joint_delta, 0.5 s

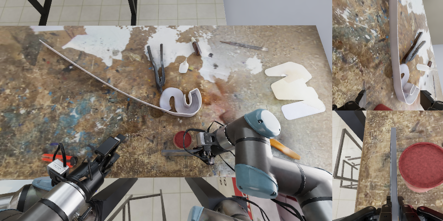R joints 73 -101 141 -110 -75 72, 275 -173 65, -23 34 -91, 97 0 -25, 12. L joints 4 -149 156 -125 -55 44, 301 106 203, 60 -35 -72, 62 -36 69, 88. Camera 294 -38 682, 25 -1 -97, -1 -100 1

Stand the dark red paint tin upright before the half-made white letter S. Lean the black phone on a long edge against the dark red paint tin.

R502511501489502502488
